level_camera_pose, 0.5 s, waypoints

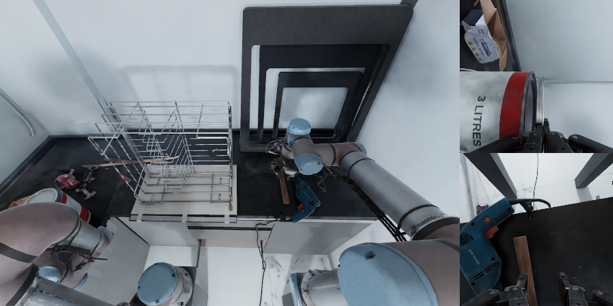R 234 762 502, 0 100 0, -98 0 19, 40. L -754 710 314, -61 12 78, -8 -99 9, 3. Camera 945, -2 76 65, 100 2 0
R559690375500600500402500519040 L312677328439512578492401509003

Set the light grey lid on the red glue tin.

L311679330439512578492401509000
